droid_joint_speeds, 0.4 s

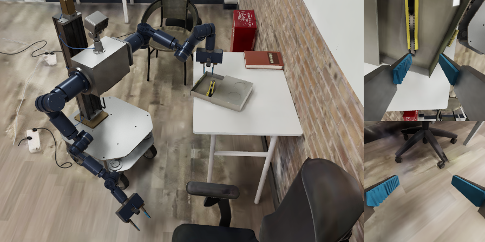R joints 119 -97 90 28 -39 -13 -142, 636 -427 -452, 73 -2 -69, -4 -100 -1, 91. L joints -165 -84 117 -70 -40 136 33, 568 410 86, 0 0 -100, -91 -41 0, 47. Torso joints 283. Base. Camera 1357 -1132 1351, -38 60 -70, 84 54 0

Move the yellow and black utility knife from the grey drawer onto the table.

[0.00, 0.00, 0.00, 0.00, 0.00, 0.00, 0.00, 0.01, 0.00, 0.00, 0.00, 0.00, 0.00, 0.00, 0.00, 0.51, 0.000, 0.040, -0.011, -0.096]
